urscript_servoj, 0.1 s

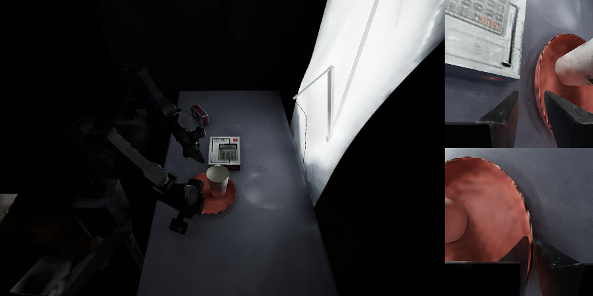R joints -22 111 66 -19 -20 8, 421 -351 27, 51 17 -84, -32 -87 -37, 3. L joints -45 124 88 -10 -9 -57, 418 -130 65, 59 -37 -72, 9 -85 52, 23. Camera 520 -871 849, -2 72 -69, 100 2 -1
servoj([-0.3780, 1.9296, 1.1467, -0.3345, -0.3539, 0.1438]) # right
rq_move(247) # right
servoj([-0.7868, 2.1626, 1.5276, -0.1751, -0.1545, -0.9946]) # left
rq_move(186) # left

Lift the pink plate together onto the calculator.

servoj([-0.3818, 1.9191, 1.1334, -0.3369, -0.3535, 0.1368]) # right
rq_move(255) # right
servoj([-0.7994, 2.1731, 1.5398, -0.1811, -0.1644, -0.9803]) # left
rq_move(185) # left
